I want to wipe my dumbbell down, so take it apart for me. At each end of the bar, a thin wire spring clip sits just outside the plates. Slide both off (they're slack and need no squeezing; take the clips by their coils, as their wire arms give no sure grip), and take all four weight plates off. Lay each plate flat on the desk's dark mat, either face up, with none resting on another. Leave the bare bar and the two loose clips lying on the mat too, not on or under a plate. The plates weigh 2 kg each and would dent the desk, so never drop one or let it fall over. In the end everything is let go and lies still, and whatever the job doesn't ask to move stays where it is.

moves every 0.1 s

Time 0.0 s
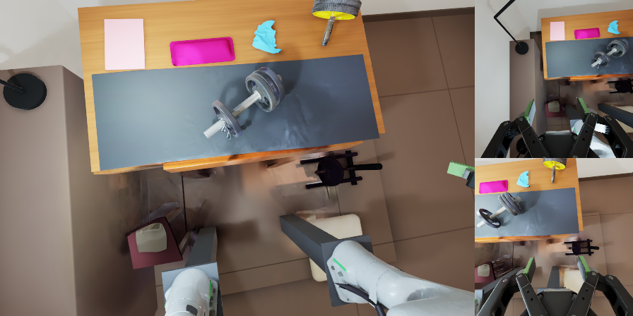C585 R625591257492588547599502513087e631546108 L410554226492588547599502513088e478534100

R492508510497502503500 L505508504499496497500
R484516520493504505500 L511517508498492493500
R477523530490506507500 L516524512497488491500
R478519529491505507500 L514520512497490492500
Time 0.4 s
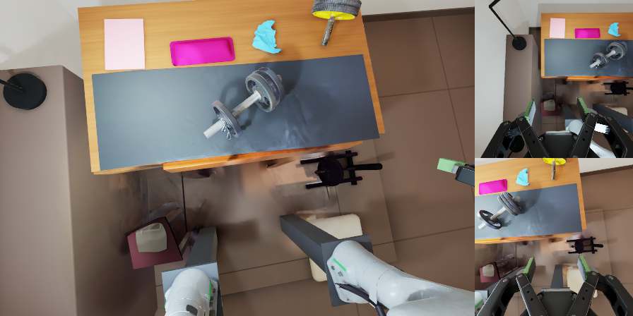C585 R622596260490590543599506510087e631542112 L412558227494589545598497519088e478533101

R475519534490505507500 L514520513497489492500
R474517537490506508500 L513520514497488491500
R471518540489507509500 L515523515497486490500
R476513534491506507500 L511518513498489493500
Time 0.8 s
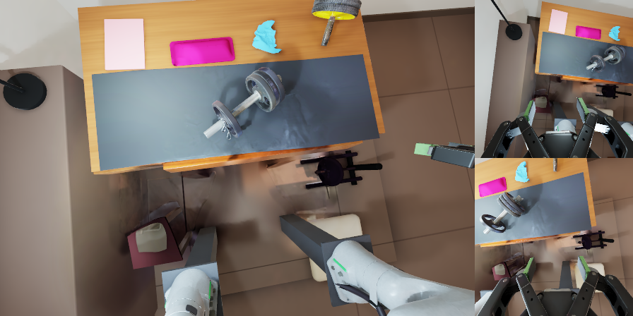C585 R616603268486593535599514504087e632532126 L417565231497591540595490530088e479532103

R475515535491506507500 L511519513498489492500
R474516537490506507500 L513520514498488491500
R471518539489507508500 L515523515498486490500
R476514533491506507500 L511518512499488493500
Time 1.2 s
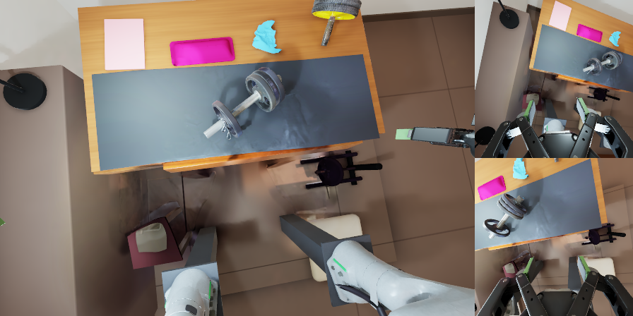C585 R610608276481594527598520497087e631525141 L421571234501593537590483540088e479530107

R475516535491506507500 L512519513498488492500
R474518537491507508500 L513520513498487491500
R471519540490508509500 L515523515498486490500
R477515534492506507500 L511518513498489493500
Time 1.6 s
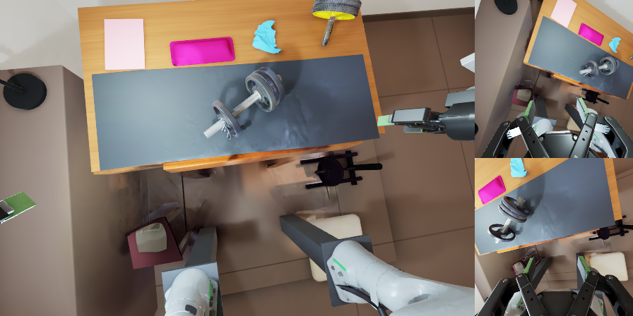C585 R604614283476595520596526489087e629521155 L425578237505594535583477551088e479528109

R477516536491506507500 L512519513498489492500
R476518537491507508500 L513520514498488491500
R473519539489508509500 L515523515498486490500
R478515532491506507500 L511518513498489492500
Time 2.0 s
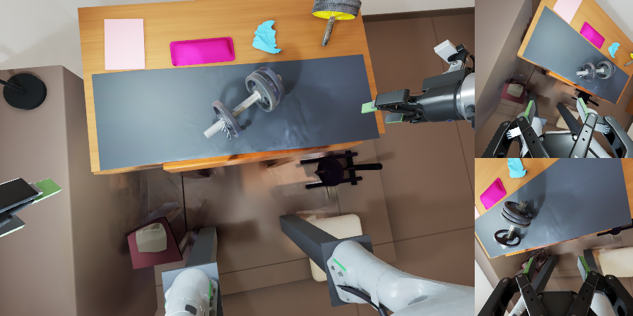C585 R598620292471595514593531482087e626520170 L429584240510594532575472560088e479527113

R477517534490506507500 L511519513498488492500
R475517535490506508500 L512520514498487491500
R472519537488507510500 L515523515497486490500
R478514531491506508500 L512519512498489493500
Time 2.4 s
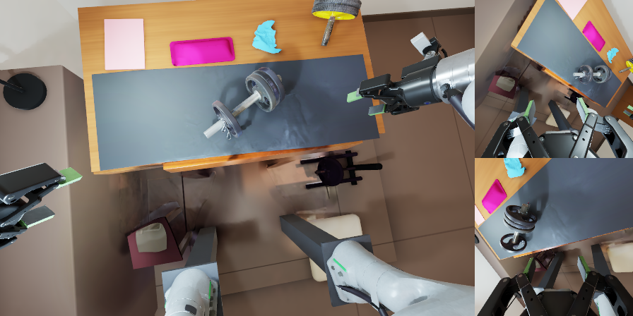C585 R591626300465593507590535474087e622521184 L433591244514594530565468569088e479525116

R477517534490506508500 L512520513498488492500
R475518535490506508500 L513520514498487491500
R472519538489507509500 L515523515497486490500
R477514532491506507500 L511518513498489493500
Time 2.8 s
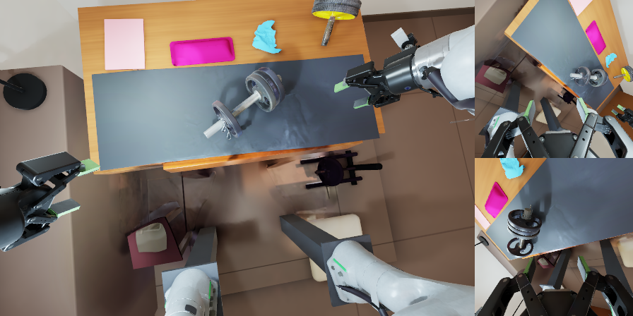C585 R585632307459591501586539466087e619525197 L438597247519594529554465577088e478524120

R476517534490506507500 L511519514498489492500
R474517535490506508500 L513520515498487491500
R471519538489507509500 L515523516497486490500
R477514533491506508500 L512519513498489492500
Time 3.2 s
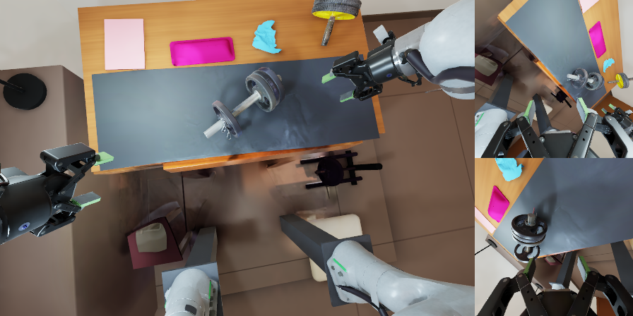C585 R579638315453588495581540457087e616531209 L441603250524593528542464583088e477523124

R477517534491506508500 L513520513497489492500
R476517536490506509500 L514520515497487491500
R473518539489507510500 L517523516497486490500
R478514533491506508500 L514518514498489492500
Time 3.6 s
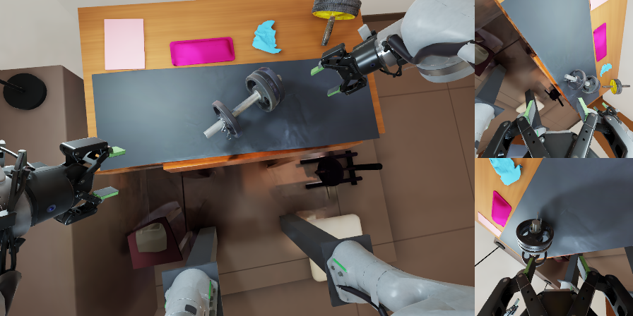C585 R573644323448585490576541450087e614539220 L445610253529592528529464589088e476521129

R477516535491506509500 L514520514498489492500
R474517536490506509500 L516520516498488491500
R471517539489507511500 L519523517497486490500
R477513534491506509500 L516518514498489492500
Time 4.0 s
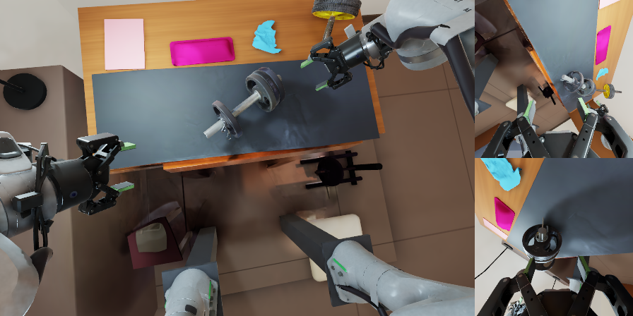C585 R567650331442580486570541442087e613550230 L449616256533590529516465592088e474521133

R476516535491506509500 L516520515497488492500
R475517535490506510500 L517521516497487491500
R472517536489506510500 L519524518497486489500
R471523532491506510500 L522530520496484488500
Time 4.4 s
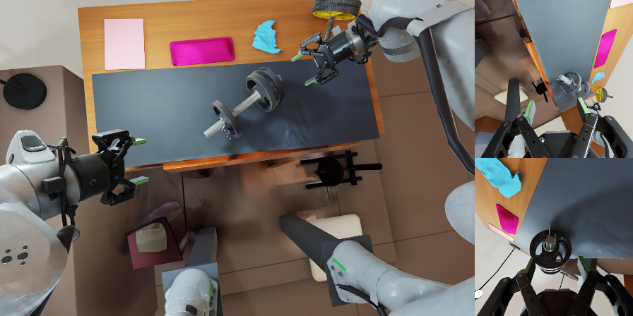C585 R561657338436575482564539434087e613563239 L454623260538587530501467594088e473520139

R470529527492505509500 L524535522495482486500
R476524519494504507500 L519529518496485489500
R477524508496503506500 L520530519495485489500
R478523500498502505500 L521531520495483488500
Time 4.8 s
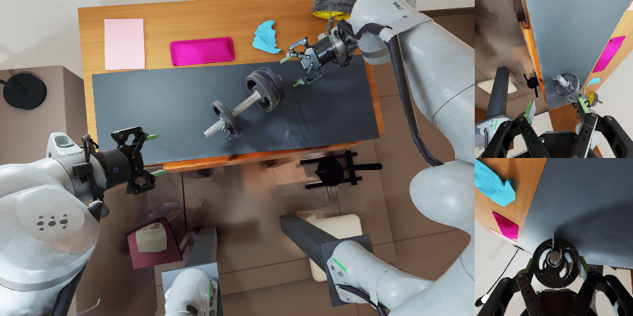C585 R555667341433571480561538431087e612575244 L460632265544584532483473595088e470520148

R482515498499502504500 L518524518496485490500
R486507501500502503500 L519528518496485489500
R491500502500502503500 L521530520495483488500
R493496503501501503500 L517524518496486490500
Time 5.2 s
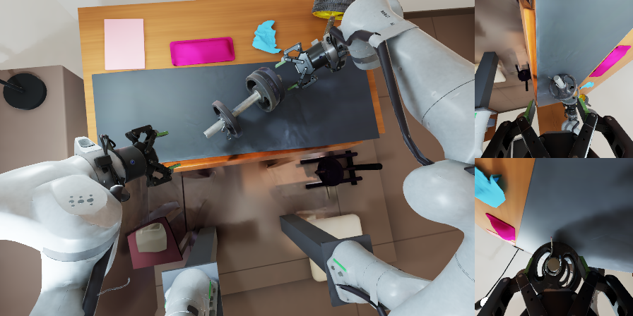C585 R552671340432570479560538430087e611577245 L465641269549579536465480592088e469520156

R495495503501501503500 L518528519495485490500
R495495503 L520530522495483488500
R495495503 L516524521496485490500
R496496503 L518528523496485490500
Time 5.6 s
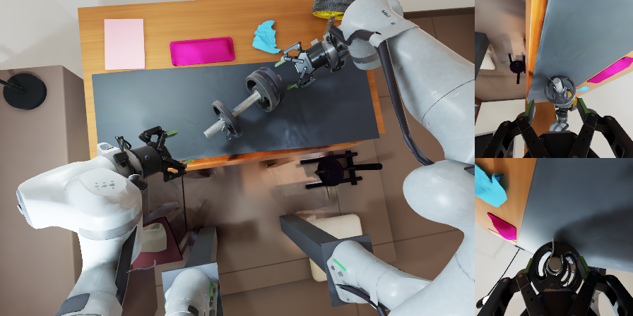C585 R551671341431569480559539429087e611577245 L471649272552575540450489586088e468522165

R497497502 L519531525496485489500
R499498501 L516525523497488491500
L515528522498491494500
L513527522499493496500
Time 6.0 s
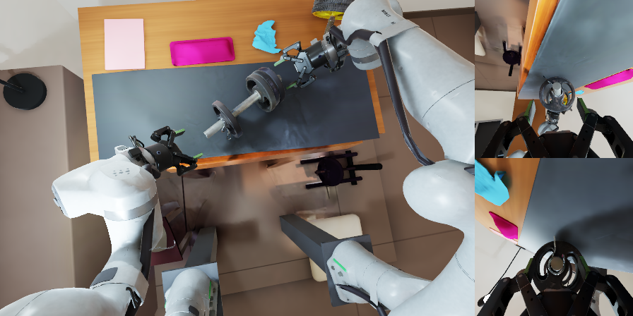C585 R550670341430569481559540430087e611577245 L476657276555572543439499579088e468525174

L513526521500494497500
L510519517500496499500
L508517516
L506514515
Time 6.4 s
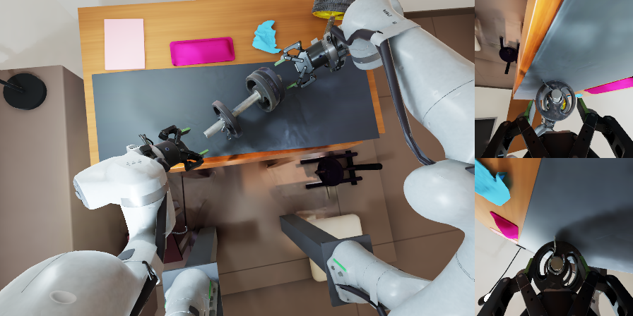C585 R551670341430569481559540430087e611577245 L479664279555571544436502577088e468528181

L506512514
L506511512
L505510511
L505509511
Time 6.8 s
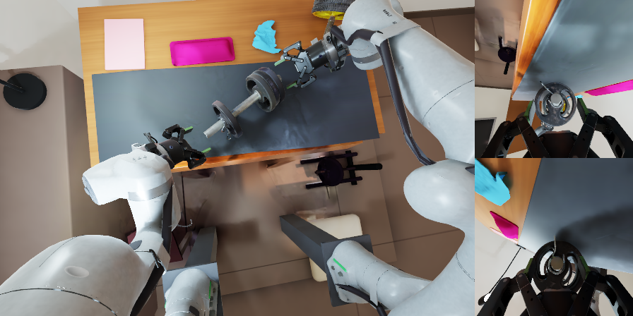C585 R551670341430568481559540430087e611577245 L481667281555571544436502577088e468530184

L504509511
L505509511
L504507510
L503505508
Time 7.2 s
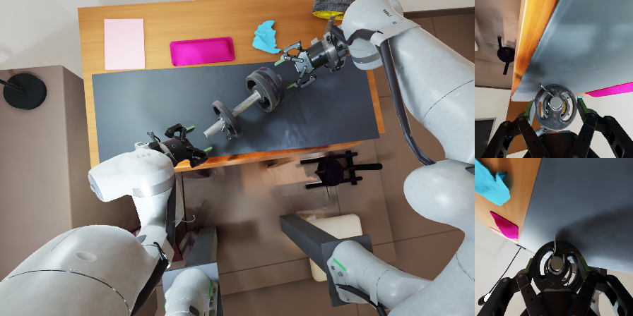C585 R551670341430568481559540430087e611577245 L482669282555571544436502577088e468531187

L502503507
L501501507
L500500506
L501500506
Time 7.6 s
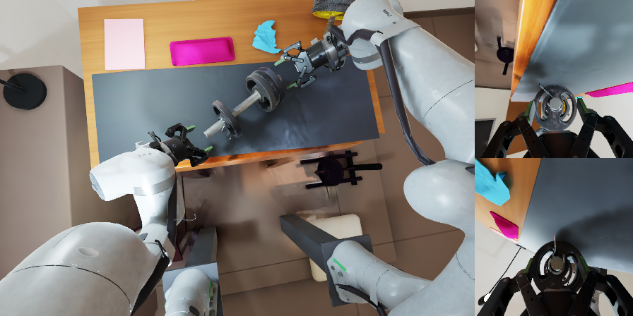C585 R551670341430568481559540430087e611577245 L482670283554571545436501577088e468531187

L501500505
L501501503
L500501502
hold
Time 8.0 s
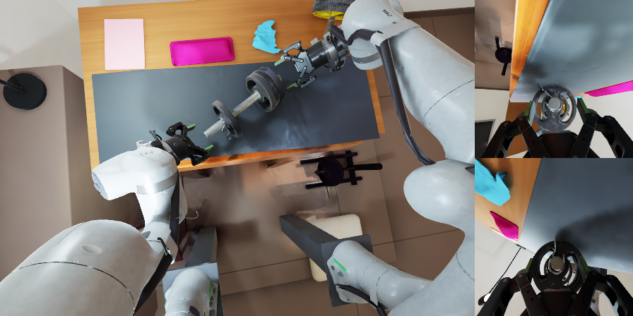C585 R551670341430568481559540430087e611577245 L483670284554571545436500577088e468531188

hold
hold
hold
hold
R492499490499500499474 L506499503495500495475
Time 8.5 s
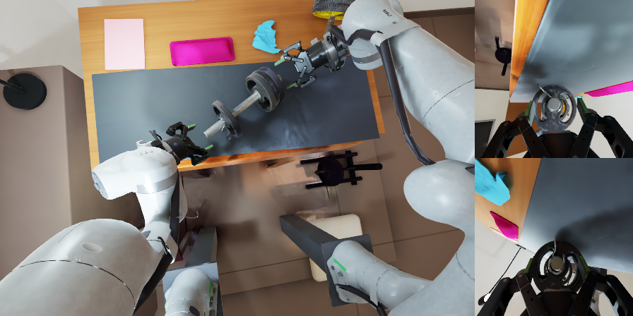C585 R550670341430568481559540430087e611577245 L483670284554571545436500577088e468532188

R485498480499499499474 L512499506489500490475
R480498476500499499475 L518499509484500486476
R478497475500500499491 L520500510481500484493
R485497482 L519502510480500484500
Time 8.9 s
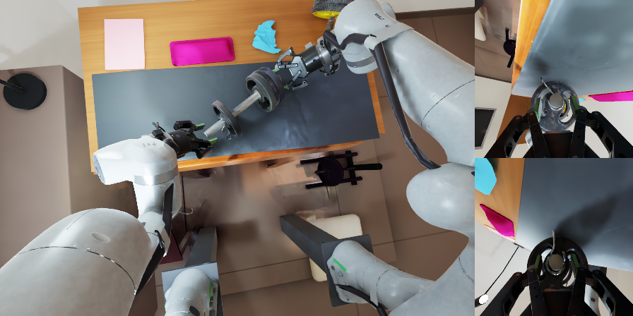C585 R545670336430568479560539430062e609574243 L488669287562569537436517575063e468534191

R492497488 L517503510480500484500
R499497494 L516503509481500485500
R501498497 L514503508483500487500
R501499499 L510503505486501490500
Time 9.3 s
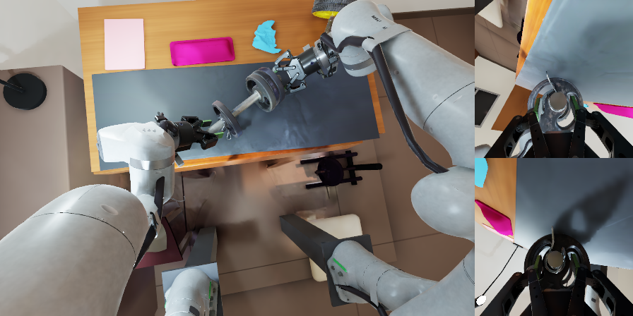C585 R544670334430569479560539430062e608571242 L494669291571565527439537570063e467538197

L508502504490501493500
L506500502493501496500
L505499501495502497500
L506498500495502498500
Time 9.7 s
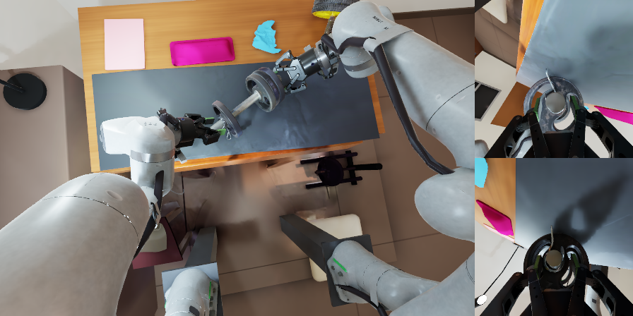C585 R544669334430569480559539430062e608570242 L496670293574563525441542569063e466540199

L507498500495502498500
R499500500 L506499498495502499500
L505500496495502499500
R499501500500500500460 L504500495495502500500
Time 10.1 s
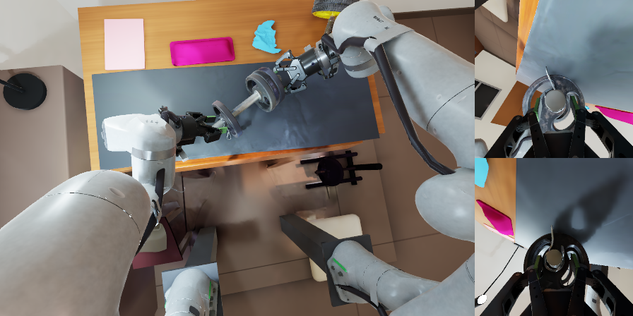C585 R544669334430569480559539430062e608570242 L497669294574563525441543568063e466541200

R499501499500500500460 L503500494496502500500
R498501499500500500460 L502500494496502500500
R498501497500499500460 L502500494496502500500
R498502495499499500462 L501499496497501499500
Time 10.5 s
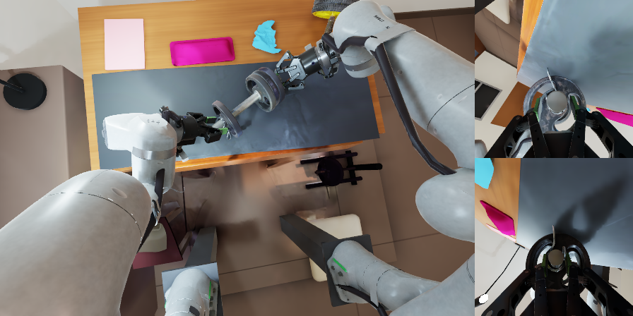C585 R544669335430569481558540429038e608570241 L498670294574563523442544568063e467541200

R498502495499499500462 L501499498
R498502495499499499462 L501499499499501499460
R498502495 L500499499499500500460
R498502495 L500500500500500500460
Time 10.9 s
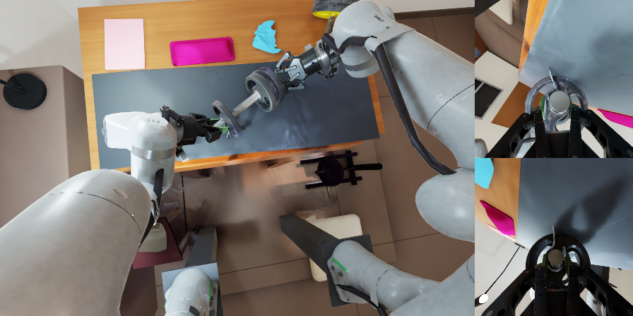C585 R544669335430569481558540430038e608570241 L498669293574563521442545568039e467541200

R498502495 L500500501500500500460
R498502495 L501500501500500500469
R498502495 L501500501500500500470
R498502495 L502499500500500500473
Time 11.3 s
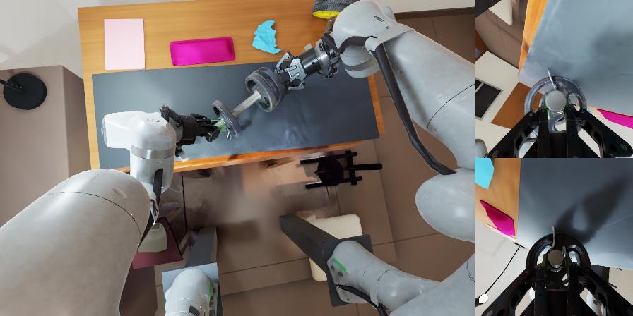C585 R544669335430569481558540430038e608570241 L498670293574563521442545568028e466541200

R498502495 L502499500500500500473
R498502495 L502499500500500500473
R498502495
R498502495
R498502495
R498502495 L502499500500500500525
R498502495 L502499500500500500525
R498502495 L502499500500500500525
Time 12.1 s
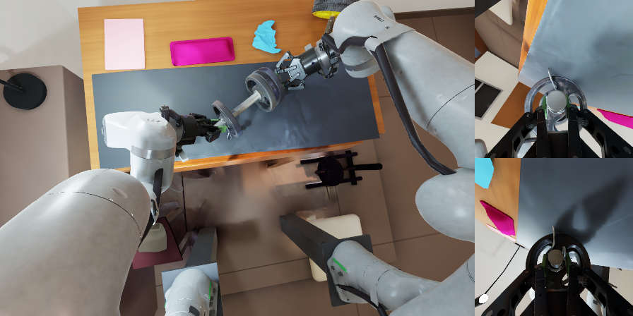C585 R544669335430569481558540430038e608570241 L499669293575563521442546568043e467541200

R498502495 L501499501500500500517
R498502495 L497500501
R498502495 L495501500
R498502495 L494501500
R498502495 L494501500
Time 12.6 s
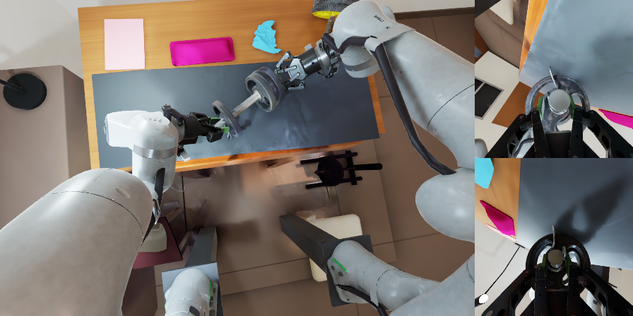C585 R544669335430569481558540430038e608570241 L499669293575563521443546568053e467541200

R498502495 L495501500
R498502495 L497501499
R498502495
R498502495
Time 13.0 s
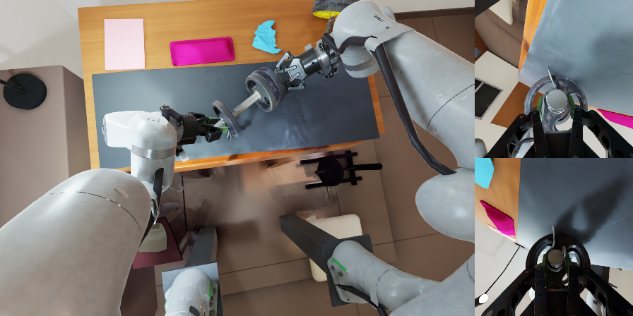C585 R544669335430569481558540430038e608570241 L498669294574563521442546568053e467541200

R498502495 L502500501
R498502495 L504500502
R498502495 L504500502
R498502495 L503500502
R498502495 L503500502
R498502495 L503500502
R498502495 L503500502500500500460
R498502495 L503500502500500500460
R498502495 L503501502500500500460
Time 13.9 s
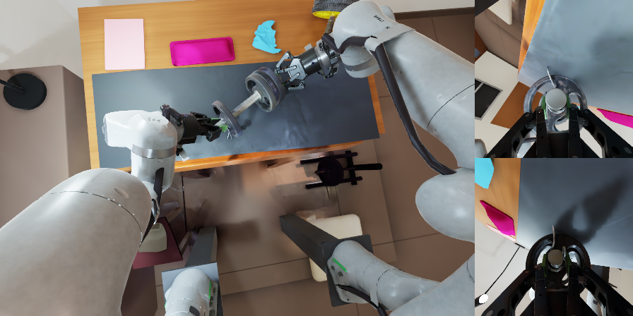C585 R544669335430569481558540430038e608570241 L499669294574564521442545568038e467541200

R498502495 L504500501500500499463
R498502495 L504501501500500499463
R498502495 L504500501500500499463
R498502495 L504500501
R498502495 L503500501
R498502495 L503500501
R498502495 L503500501
R498502495 L503500501
R498502495 L503500501
R501501502500499498490 L501497497500501500490
R503500508501500496490 L498494492499502501490
R508500512501500496490 L493494488
R513500517501500496490 L487494483
R518500521501500496490 L482494479
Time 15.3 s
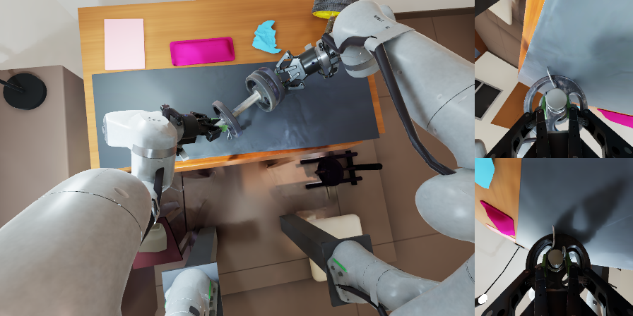C585 R544669335430569481559540430038e608570242 L498669294574564521442545568038e467541200

R523500525500500497490 L477494475
R527500529500501497490 L473494471
R530500531 L471493468
R533500534 L470493466
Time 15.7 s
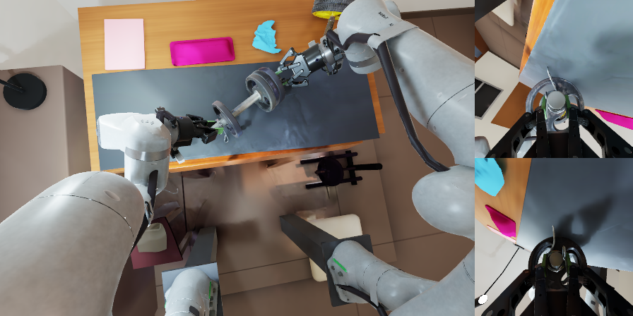C585 R548669338431570481560541431038e610572243 L495669291574564520442546567038e465540199

R534500535 L469493466
R540500537500502496490 L470493466
R543501536500502495490 L470493466
R549503522503504488490 L471493466
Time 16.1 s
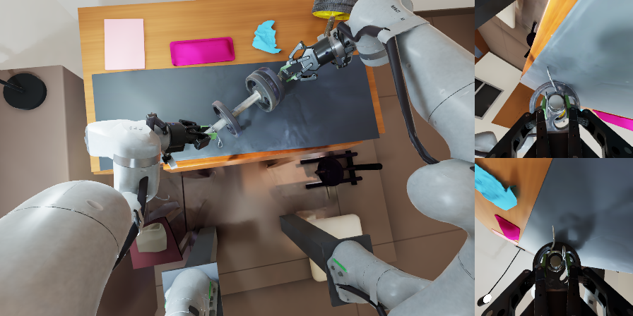C585 R557669344432571483560540431038e613576245 L489669286574564520442546567038e464539197

R550505508505506482490 L472493467
R537505501504505484490 L477493472
R535501489505506481490 L475493470
R538498481507506479490 L473493468
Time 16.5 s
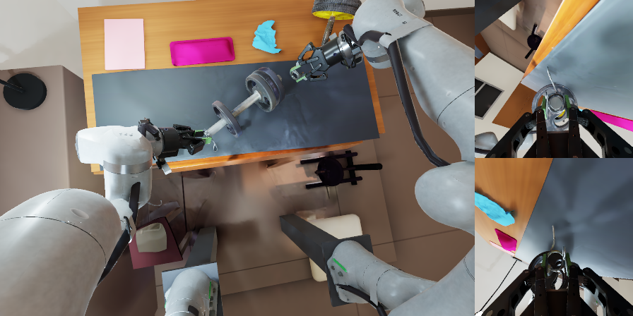C585 R567672345442581489562535430038e612571242 L484669282574564520442546567038e462538196

R535496483506506481490 L475493470
R541496478506506479490 L470493470501502503490
R546497476507507478490 L465494470500502504490
R539497482506507482490 L470493474500502504490
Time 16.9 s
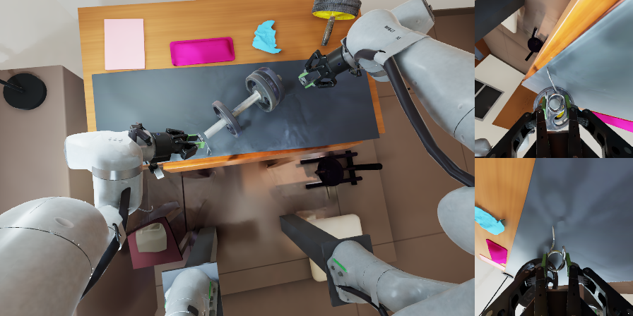C585 R577673339458591498565528430038e608558235 L478670279573565519442546567038e461537194

R540496480506508481490 L465495485498504510490
R542496480507508479490 L461497497496506516490
R536495486506507482490 L466498501496505515490
R537495484507507481490 L461500511495504518490
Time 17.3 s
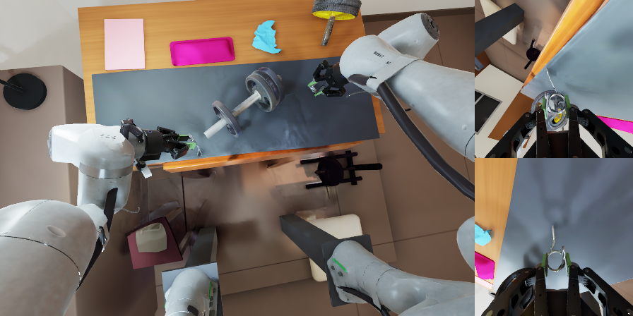C585 R587675333475597505566521428038e604550228 L470669279566574513440541569038e461536193

R539494484508508480490 L459503515493505521490
R534493489507507483490 L464503513494504518490
R534492487508507482490 L461506518493504519490
R537491486509508481490 L457509520493505520490
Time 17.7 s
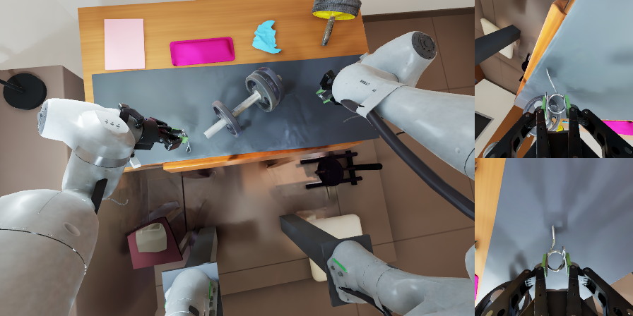C585 R598676327493599511565513425038e601545223 L462669283553585506437535569038e463537195

R531490491508507484490 L461509516493504517490
R532491489509507483490 L457510519493504519490
R535490489510507481490 L453511520492505521490
R529489494509506484490 L458510515494504518490
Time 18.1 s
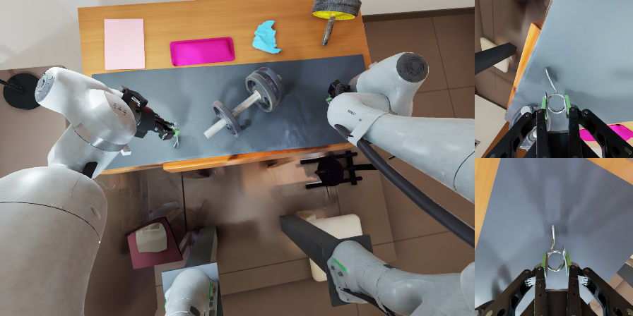C585 R609677320512598518563506422038e595543218 L454670290537593498435528570038e465541200

R530490492510506483490 L455510519493504520490
R532491492510506482490 L452510520492505521490
R527490498510505485490 L457508515493504518490
R529493499510505483490 L455507518492505519490
